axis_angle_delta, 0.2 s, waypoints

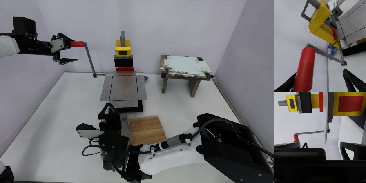R 250 109 181, 98 22 1, 0 3 -100, 84. L 514 300 305, 51 -80 -32, -61 -7 -79, 80. Camera -85 3 589, 75 0 -66, 1 -100 1

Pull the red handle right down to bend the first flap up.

right position: 0.5 0.1 -1.4; rotation: -0.63 0.11 -0.77 4.7; gripper: 8.5
left position: 0.8 -0.9 2.4; rotation: 0.04 -0.94 -0.35 9.7; gripper: 8.0
